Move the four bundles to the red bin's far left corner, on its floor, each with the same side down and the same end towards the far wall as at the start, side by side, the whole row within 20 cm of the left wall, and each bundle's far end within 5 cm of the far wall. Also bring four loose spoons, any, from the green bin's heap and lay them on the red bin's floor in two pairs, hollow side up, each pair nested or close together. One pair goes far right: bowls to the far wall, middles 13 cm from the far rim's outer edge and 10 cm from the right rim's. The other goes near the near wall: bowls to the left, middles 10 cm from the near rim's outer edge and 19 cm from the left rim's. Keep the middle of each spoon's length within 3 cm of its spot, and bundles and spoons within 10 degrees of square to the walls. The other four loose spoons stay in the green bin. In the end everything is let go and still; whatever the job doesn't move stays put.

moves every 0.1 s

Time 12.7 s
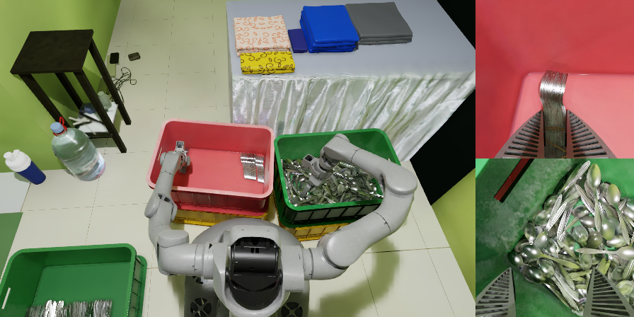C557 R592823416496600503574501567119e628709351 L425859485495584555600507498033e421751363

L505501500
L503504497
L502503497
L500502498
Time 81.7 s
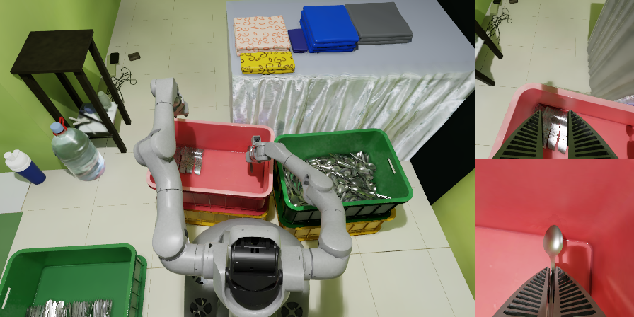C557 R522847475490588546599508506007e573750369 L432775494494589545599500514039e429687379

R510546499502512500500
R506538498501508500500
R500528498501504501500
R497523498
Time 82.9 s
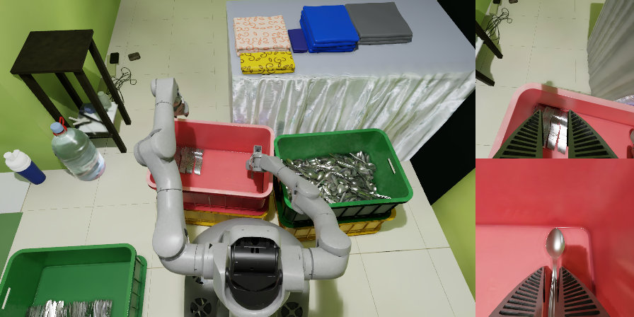C557 R524862475495587548600508497022e564757364 L432775494494589545599500514039e429687379

hold
R499485497500501500508
R500470494500500500508
R502461492500499500513
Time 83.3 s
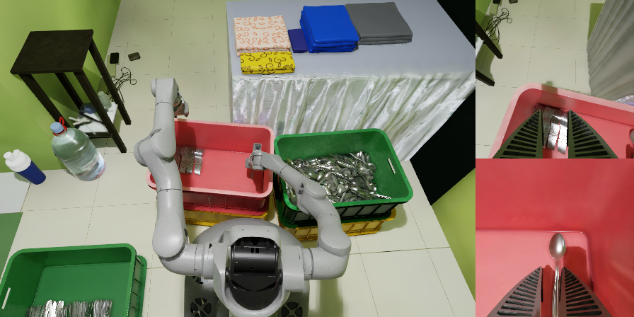C557 R524854474495587549600508496030e569757364 L432775494494589545599500514039e429687379

R504459491499500500510
R502476494500500500505
R502493499
hold
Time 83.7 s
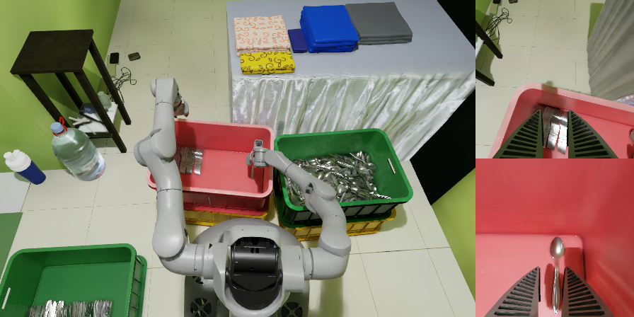C557 R524846472495587548600508496037e576757365 L432775494494589545599500514039e429687379

hold
hold
R492473508503499503500
R483446516505498507500
R487430519506499508500
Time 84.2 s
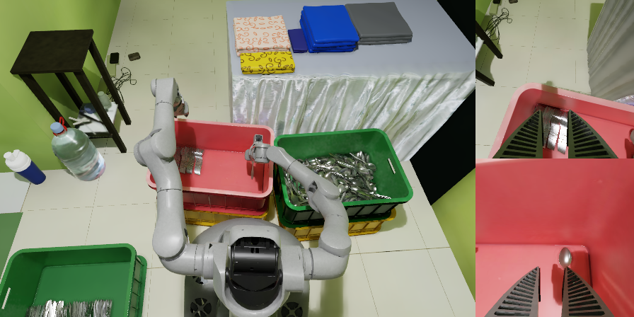C557 R520833476489585552599515497037e580755366 L432775494494589545599500514039e429687379

R497428517506501508500
R511429513506503507500
R523431511506505507500
R540441506504508506500
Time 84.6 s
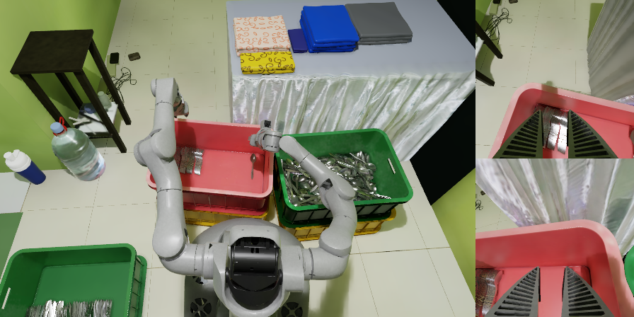C557 R525805480483579559596526493037e592749366 L432775494494589545599500514039e429687379

R553451500503511505500
R567470496501514503500e564459490
R577480495501517502500e559462483
R576494492500517501500
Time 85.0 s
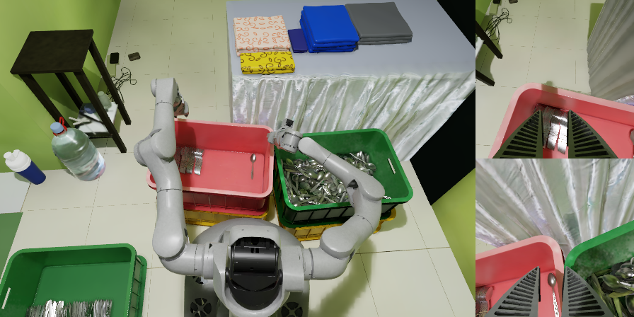C557 R550797476491578562592530475037e613738360 L432775494494589545599500514039e429687379

R571510485498516500500
R566526478497515499500
R563529477497515500500
R558535472496515499500
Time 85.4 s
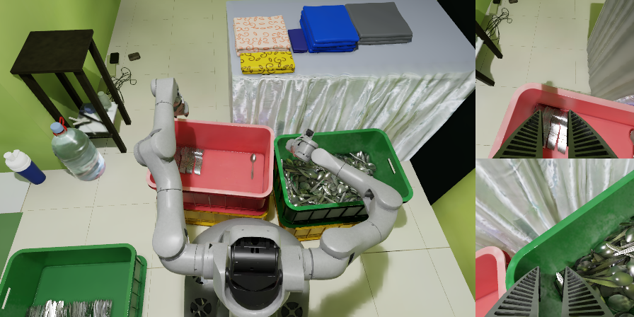C557 R572804468503580560586529458037e624735350 L432775494494589545599500514039e429687379

R556543466494515498500e518495478
R552536468495514498500
R550535469496514498500
R547537465496513497500
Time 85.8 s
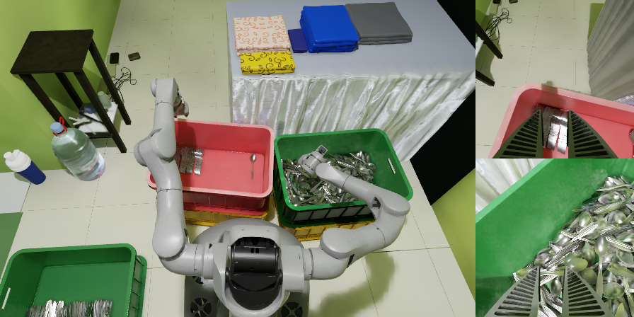C557 R596824451518585550575521437037e630734341 L432775494494589545599500514039e429687379

R546537463496513496500
R541528469497511495500e506492493
R535520475498509495500
R517505492500505498500
